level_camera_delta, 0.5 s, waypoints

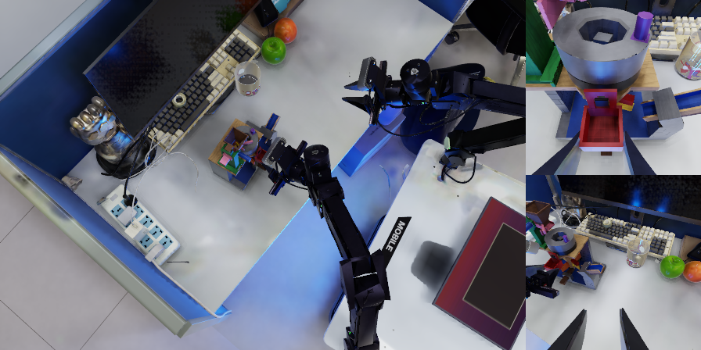R 211 1047 504, -86 46 20, 23 1 97, 28. L 13 1207 383, -73 50 46, 53 -1 85, 34. Camera 1332, 0 96 27, 100 0 0

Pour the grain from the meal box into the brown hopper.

R500500500500500500499 L502503502501501501486
